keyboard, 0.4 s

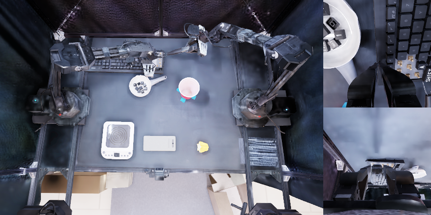R 126 911 550, -66 75 1, -1 1 -100, 23. L -61 964 450, -2 100 0, 2 0 100, 0. Camera 1004, -1 97 25, 100 1 0

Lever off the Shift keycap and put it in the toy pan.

R> a1 f4 w2 x23 L> f1
